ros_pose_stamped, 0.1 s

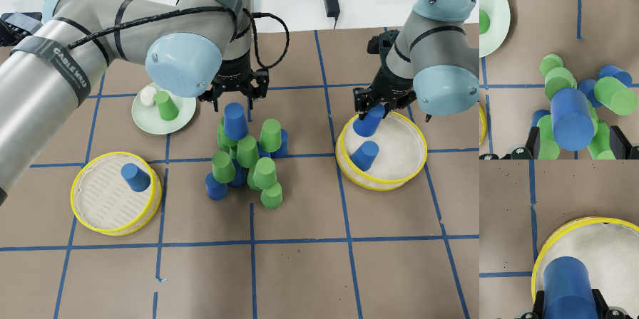R 582 -303 164, 0 0 -100, 0 -100 0, 47. L 555 26 267, 0 0 -100, 1 -100 0, 68. Camera 188 -5 813, 40 4 -91, -2 -100 -5
right_pose: {position: {x: 0.5820, y: -0.3027, z: 0.1636}, orientation: {x: 1.000, y: 0.001, z: 0.001, w: 0.002}}
right_gripper: {position: 0.0475}
left_pose: {position: {x: 0.5550, y: 0.0262, z: 0.2667}, orientation: {x: -1.000, y: -0.003, z: -0.002, w: 0.001}}
left_gripper: {position: 0.0680}

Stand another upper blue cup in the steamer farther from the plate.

right_pose: {position: {x: 0.5800, y: -0.3017, z: 0.1072}, orientation: {x: 1.000, y: 0.001, z: 0.000, w: 0.002}}
right_gripper: {position: 0.0081}
left_pose: {position: {x: 0.5541, y: 0.0269, z: 0.2367}, orientation: {x: -1.000, y: -0.002, z: -0.001, w: 0.001}}
left_gripper: {position: 0.0681}
